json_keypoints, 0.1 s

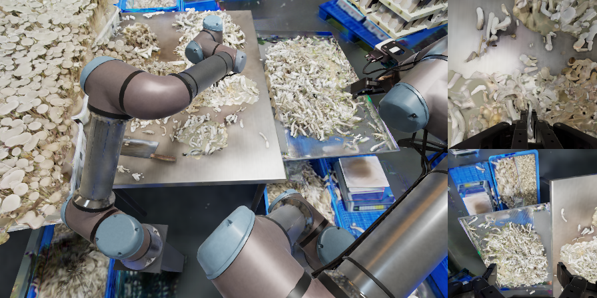R 374 -375 428, 47 -1 -88, 3 100 0, 88. L 744 95 82, 0 0 -100, -15 99 0, 9. Camera -109 2 931, 50 3 -87, 6 -100 0
{"right": {"points": [318.1, -373.5, 534.1, 372.5, -429.1, 428.0, 375.7, -321.6, 427.9]}, "left": {"points": [743.5, 94.3, 201.5, 741.3, 109.1, 81.6, 745.8, 79.9, 81.5]}}

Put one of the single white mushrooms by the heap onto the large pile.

{"left": {"points": [800.7, 104.1, 168.8, 796.4, 118.2, 48.8, 804.5, 90.5, 48.7]}}
